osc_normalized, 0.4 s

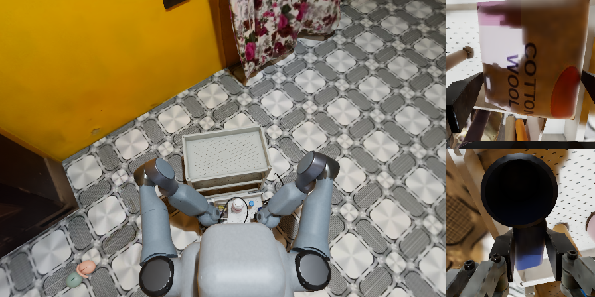R 247 -184 99, 17 -2 -98, 13 99 0, 28. L 200 89 87, -6 -1 -100, -11 99 0, 90. Camera 47 24 1499, 41 -1 -91, -4 -100 -1

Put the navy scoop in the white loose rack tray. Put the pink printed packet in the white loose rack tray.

[-0.002, 0.001, -0.215, 0.000, 0.000, 0.002, 1.00, 0.020, 0.006, -0.226, 0.000, 0.000, 0.000, 0.04]
